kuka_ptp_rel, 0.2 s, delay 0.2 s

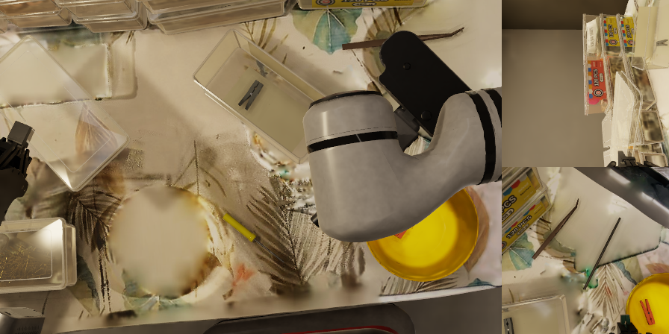R joints 65 98 -136 -106 -117 -101 324, 246 -109 86, 8 -11 -99, -80 -60 0, 6. L joints 8 -81 150 70 140 -63 -95, 331 247 140, 88 -48 -3, -3 1 -100, 2. Camera 146 -45 856, 16 8 -98, -11 -99 -10

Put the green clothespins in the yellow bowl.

R: PTP_REL {A1 -3.56, A2 -1.28, A3 -2.25, A4 -6.97, A5 -1.71, A6 -0.80, A7 3.78}
R: GRIP(0.0)
L: GRIP(0.0)
